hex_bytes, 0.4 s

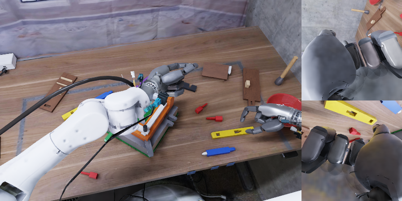R 353 784 420, -58 81 -11, 16 -2 -99, 34, tips -33 -136 248, -31 -180 250, -8 -135 151, 11 -139 143, 32 -146 135. L 127 528 484, 95 -9 29, -12 77 62, 26, tips -21 149 240, -20 183 240, 0 141 147, 18 145 139, 35 150 128. Camera 883, 0 83 56, 100 0 0

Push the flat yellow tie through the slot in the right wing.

92B77273D82D8C38569D780080080080080080080080080080080080080080080088A91F8B280D8698CFBD5800800800800800800800800800800800800800800800
